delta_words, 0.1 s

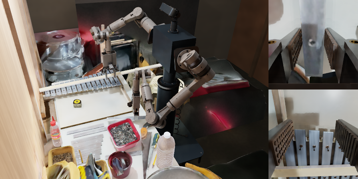R -174 936 1533, 1 100 1, -94 1 -34, 53. L 12 1057 1232, 0 100 0, -7 0 100, 29. Camera 1103, 0 56 83, 100 0 0

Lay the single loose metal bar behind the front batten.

R left 4 up 1 near 2 cw 1 open 1 L left 3 up 6 away 3 cw 2 close 29
